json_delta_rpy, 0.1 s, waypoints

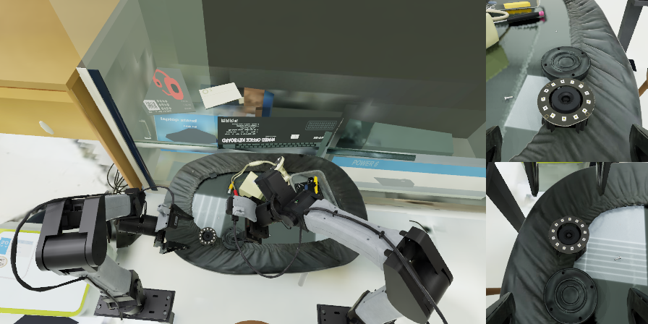R 205 41 136, -7 71 -70, 100 8 -2, 75. L 197 190 72, 6 -92 -39, -100 -7 1, 87. Camera -86 14 893, 56 3 -83, 8 -100 2

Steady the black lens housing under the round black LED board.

{"right": {"position": {"x": 0.6, "y": -0.8, "z": -0.6}, "rotation": {"roll": -0.7, "pitch": -0.1, "yaw": 0.0}, "grip": 0.77}, "left": {"position": {"x": 0.6, "y": -1.0, "z": 2.8}, "rotation": {"roll": -0.6, "pitch": 0.0, "yaw": -0.3}, "grip": 0.90}}
